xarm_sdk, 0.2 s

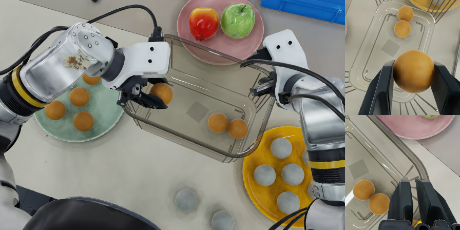R 397 -102 119, 44 40 -80, 67 -74 -1, 7. L 303 53 143, 14 -67 -73, -97 -24 4, 33. Camera 68 -43 695, 35 12 -93, 33 -94 0
right.set_servo_cartesian([396.8, -101.9, 118.5, -179.6, -36.4, 41.8])
right.set_gripper_position(70)
left.set_servo_cartesian([303.0, 53.4, 142.6, 177.3, -43.1, -74.4])
left.set_gripper_position(344)

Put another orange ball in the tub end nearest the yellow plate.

right.set_servo_cartesian([396.8, -102.1, 118.4, -179.6, -36.4, 41.7])
right.set_gripper_position(0)
left.set_servo_cartesian([321.1, 41.4, 124.9, 178.8, -40.7, -72.9])
left.set_gripper_position(236)
